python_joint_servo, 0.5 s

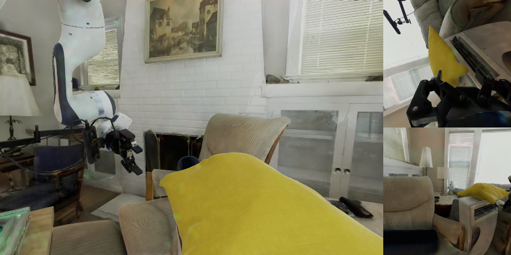R joints 20 27 31 -132 -61 88 90, 376 131 320, 29 -88 -37, 12 41 -90, 88. Camera 205 -437 514, 53 84 -14, 85 -53 1
arm.servo_j([0.350, 0.469, 0.534, -2.301, -1.064, 1.541, 1.564])
arm.gripper.move(0.088)

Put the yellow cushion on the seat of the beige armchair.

arm.servo_j([0.443, 0.585, 0.476, -2.230, -1.180, 1.428, 1.678])
